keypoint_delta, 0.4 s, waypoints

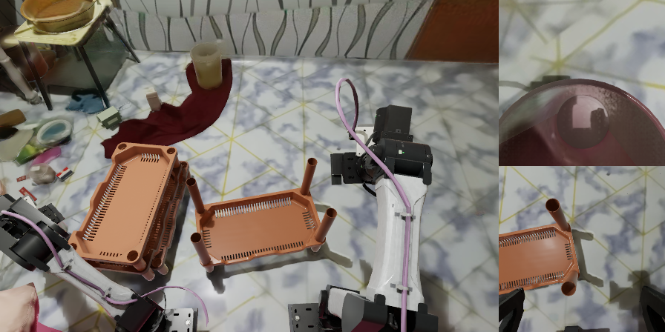R 238 601 393, 1 87 49, 100 -1 0, 90. L -705 935 413, -36 85 38, 71 -1 71, 73. Camera 1061, -2 83 56, 100 2 0

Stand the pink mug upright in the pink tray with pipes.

R500500500 L544325505485498495502496512
